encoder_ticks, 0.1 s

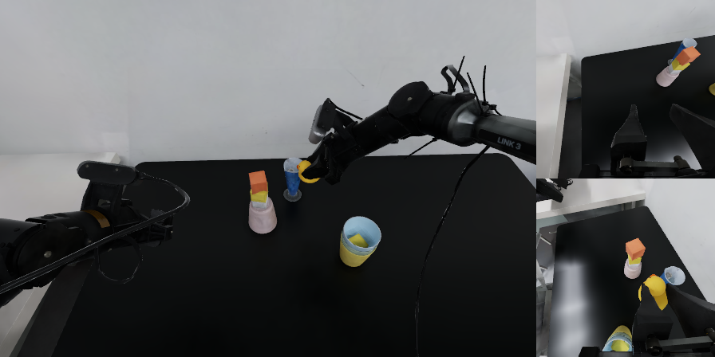R joints 19 112 -86 44 52 -79, 410 -41 214, 18 63 -76, 96 -29 -1, 27. L joints -9 60 -36 -1 29 1, 280 247 236, 64 -13 -76, -20 -98 0, 55. Camera 20 33 629, 66 2 -75, -1 -100 -4
2259,3319,1068,2554,2642,1144,27,1949,2735,1641,2038,2375,2061,55

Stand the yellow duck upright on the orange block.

2318,3350,973,2519,2652,1226,23,1949,2735,1641,2038,2375,2061,55
